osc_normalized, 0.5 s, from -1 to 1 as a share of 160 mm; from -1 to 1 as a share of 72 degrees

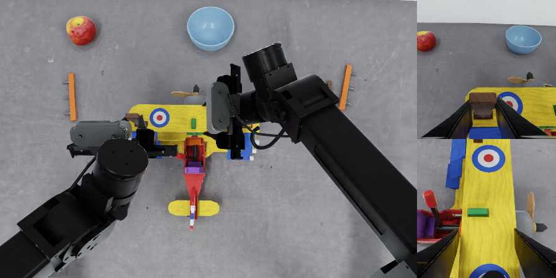R 399 -6 155, 14 65 -75, 98 0 18, 54. L 365 128 214, 87 0 -50, 0 -100 1, 23. Camera 145 -8 766, 32 0 -95, 1 -100 0

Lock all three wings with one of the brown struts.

[0.000, 0.000, 0.000, 0.001, 0.001, 0.000, 0.08, 0.030, -0.001, -0.142, 0.003, 0.006, 0.003, 0.75]
